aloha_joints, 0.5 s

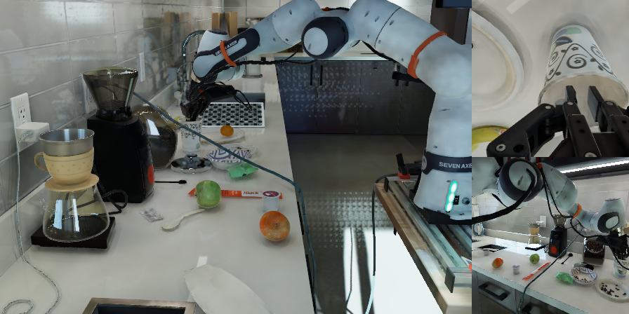R joints -30 62 -10 -57 12 142 -6, 719 -511 106, 32 -23 -92, 57 82 -1, 20. Camera 437 1143 490, 7 -95 -30, -100 -7 0
[-0.520, 1.078, -0.169, -0.988, 0.212, 2.470, -0.103, 0.22]

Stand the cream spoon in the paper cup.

[-0.520, 1.079, -0.167, -0.986, 0.207, 2.472, -0.091, 0.22]
